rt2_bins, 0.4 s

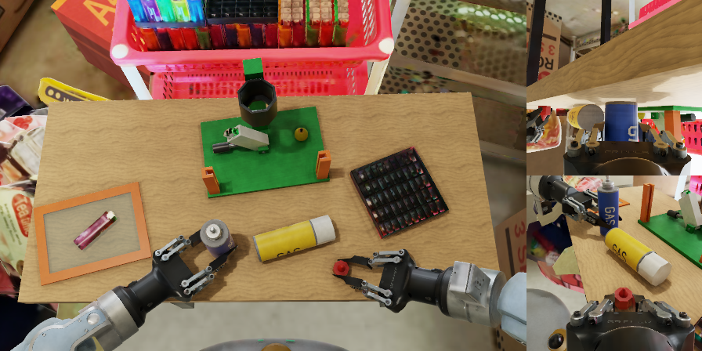R 271 -121 532, 27 78 -57, 94 -34 -1, 24. L 320 69 551, 61 -75 -26, 78 63 0, 44. Camera 136 -29 1364, 34 4 -94, -1 -100 -4

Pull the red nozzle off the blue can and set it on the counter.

0 128 128 129 128 128 128 132 128 128 127 129 127 128 58
